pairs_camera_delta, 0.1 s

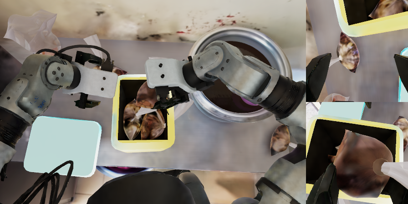R 0 -15 502, -67 32 66, -14 -94 31, 46. L -125 -42 546, 33 6 94, -20 98 1, 81. Camera 662, 0 -30 -95

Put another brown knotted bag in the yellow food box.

R: position x=-12 y=-14 z=+5 rotation rx=+8.2 ry=+15.0 rz=+4.4 grip=-14 | L: position x=-22 y=-11 z=+20 rotation rx=+0.1 ry=-0.1 rz=-17.0 grip=+1
